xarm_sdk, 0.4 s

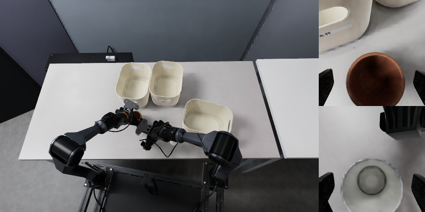R 186 37 87, 22 40 -89, 87 -49 0, 98. L 303 115 76, 48 -29 -83, -52 -85 0, 99. Camera -139 -33 1045, 46 1 -89, -1 -100 -2
right.set_servo_cartesian([185.8, 36.9, 87.0, -179.9, -27.3, 60.8])
right.set_gripper_position(834)
left.set_servo_cartesian([302.6, 114.9, 75.8, -179.7, -34.1, -31.6])
left.set_gripper_position(844)

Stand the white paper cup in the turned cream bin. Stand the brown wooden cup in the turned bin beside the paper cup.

right.set_servo_cartesian([182.9, 33.0, 82.0, -179.7, -26.5, 60.6])
right.set_gripper_position(843)
left.set_servo_cartesian([302.5, 114.6, 75.8, -179.7, -34.1, -31.7])
